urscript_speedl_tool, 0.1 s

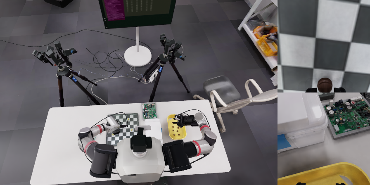R 332 1341 427, -72 67 17, 24 0 97, 30. L -229 1450 371, 0 100 0, 20 0 -98, 15. Camera 1497, -1 88 48, 100 1 0

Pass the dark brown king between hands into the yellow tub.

speedl(in_tool([0.023, 0.000, -0.017, 0.00, 0.00, 0.00]), a=5) # right
rq_move(167) # right
speedl(in_tool([0.014, 0.008, -0.059, 0.00, 0.00, 0.00]), a=5) # left
rq_move(255) # left
